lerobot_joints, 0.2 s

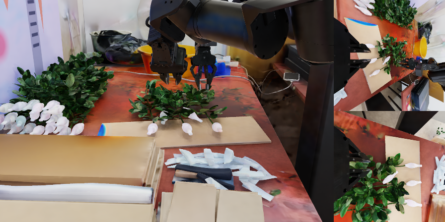R joints 13 -65 28 -140 20 43 68, 237 -219 102, -4 26 -97, 99 14 -1, 20. L joints -30 61 -48 -125 25 34 -56, 343 94 212, -9 -70 -71, -99 13 0, 20. Camera 319 1005 452, 4 -94 -34, -100 -4 0
{"right_j1.pos": 13.0, "right_j2.pos": -65.1, "right_j3.pos": 28.5, "right_j4.pos": -140.2, "right_j5.pos": 20.5, "right_j6.pos": 42.9, "right_j7.pos": 68.0, "right_grip.pos": 19, "left_j1.pos": -30.2, "left_j2.pos": 60.8, "left_j3.pos": -48.5, "left_j4.pos": -124.8, "left_j5.pos": 25.3, "left_j6.pos": 34.1, "left_j7.pos": -56.3, "left_grip.pos": 19}

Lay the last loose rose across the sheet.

{"right_j1.pos": 33.3, "right_j2.pos": -78.8, "right_j3.pos": 4.6, "right_j4.pos": -143.6, "right_j5.pos": 4.2, "right_j6.pos": 38.0, "right_j7.pos": 58.6, "right_grip.pos": 20, "left_j1.pos": -30.2, "left_j2.pos": 60.8, "left_j3.pos": -48.5, "left_j4.pos": -124.8, "left_j5.pos": 25.3, "left_j6.pos": 34.1, "left_j7.pos": -56.3, "left_grip.pos": 20}
